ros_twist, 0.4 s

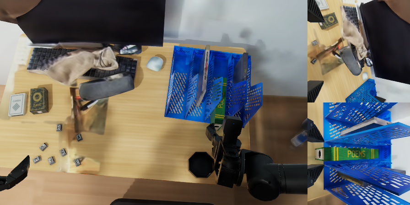R 404 -160 123, 64 -5 -77, -8 -100 0, 45. L 266 459 302, 76 -28 -59, -34 -94 0, 108. Camera 148 61 1071, 34 2 -94, 6 -100 0

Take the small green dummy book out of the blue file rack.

right_twist: {linear: {x: 0.044, y: -0.008, z: -0.038}, angular: {x: 0.00, y: 0.00, z: 0.00}}
right_gripper: {position: 0.046}
left_twist: {linear: {x: 0.000, y: 0.000, z: 0.000}, angular: {x: 0.00, y: 0.00, z: 0.00}}
left_gripper: {position: 0.108}
